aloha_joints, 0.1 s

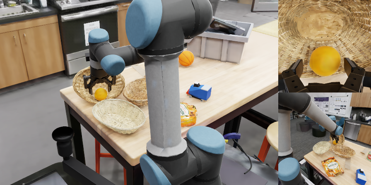R joints -196 -80 116 -141 -93 12, 563 -37 55, 22 -12 -97, -48 -88 0, 70. Camera -331 629 701, 60 -61 -51, -71 -70 0
[-3.420, -1.393, 2.019, -2.453, -1.629, 0.213, 0.82]

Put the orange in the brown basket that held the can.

[-3.425, -1.350, 2.030, -2.501, -1.629, 0.211, 0.82]
